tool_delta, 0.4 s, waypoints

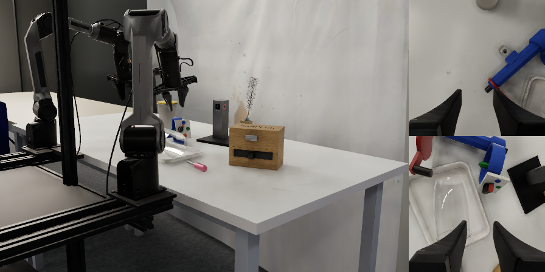R -94 180 1379, 9 91 40, 87 -26 41, 35. L -290 181 1590, 5 97 23, 85 8 -53, 44. Camera 349, 0 20 98, 100 0 0

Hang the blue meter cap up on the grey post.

R446507498504491565499 L490566549525494559501
